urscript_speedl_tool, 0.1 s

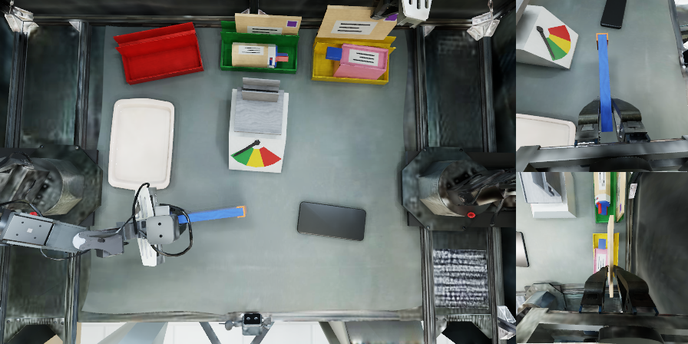R 235 507 345, -25 97 2, 5 -1 100, 6. L -148 642 -58, 64 76 7, 12 -1 -99, 17. Camera 705, 2 100 7, 100 -2 0

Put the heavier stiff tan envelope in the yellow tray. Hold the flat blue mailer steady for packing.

speedl(in_tool([-0.050, 0.030, 0.039, 0.00, 0.00, 0.00]), a=5) # right
rq_move(255) # right
speedl(in_tool([0.000, 0.000, 0.000, 0.00, 0.00, 0.00]), a=5) # left
rq_move(255) # left
